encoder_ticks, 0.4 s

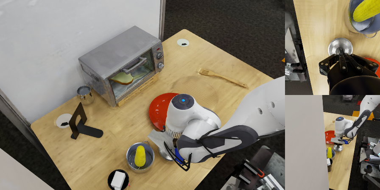R joints 20 8 -4 -142 2 150 101, 460 133 40, 0 0 -100, 100 5 0, 4. Camera 262 486 902, 46 -42 -78, -67 -74 0
2281,2138,2000,437,2065,3754,3202,4

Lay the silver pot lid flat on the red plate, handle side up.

2279,2039,1998,442,2048,3647,3215,0
